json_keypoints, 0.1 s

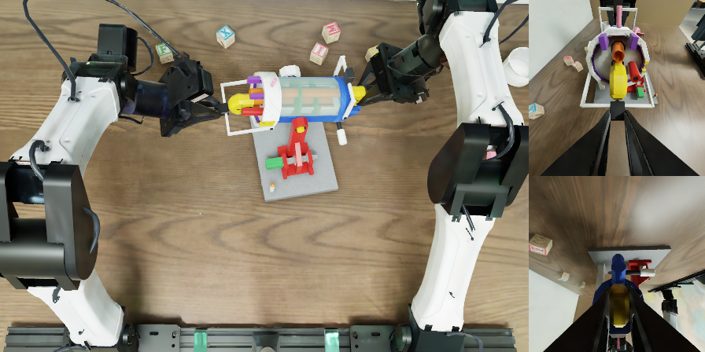R 440 -175 131, -10 55 -83, -99 -17 0, 22. L 397 98 152, 13 -85 -51, -99 -16 2, 20. Camera 40 33 856, 32 -3 -95, 0 -100 4
{"right": {"points": [451.9, -240.9, 230.4, 461.1, -171.9, 130.5, 419.9, -179.0, 130.6]}, "left": {"points": [380.7, 199.2, 214.1, 377.0, 94.2, 152.7, 416.4, 100.8, 152.1]}}

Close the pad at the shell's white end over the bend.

{"right": {"points": [452.8, -243.3, 230.2, 450.4, -175.9, 130.4, 430.7, -179.4, 130.5]}, "left": {"points": [377.3, 195.1, 245.3, 376.4, 86.9, 190.2, 412.4, 92.3, 191.0]}}
